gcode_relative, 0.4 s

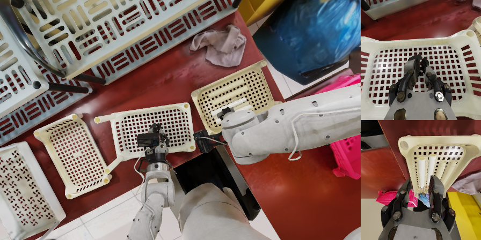R 251 -197 101, -2 -10 -99, 100 -6 -1, 46. L 342 41 37, 78 -32 -54, -38 -92 -1, 0. Camera 384 -79 733, -9 4 -100, -46 -89 0

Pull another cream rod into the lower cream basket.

T1 G91 G1 X10.2 Y63.2 Z65.4 A16.3 B-0.6 C0.3 S46.4
T2 G91 G1 X0.0 Y-0.4 Z0.0
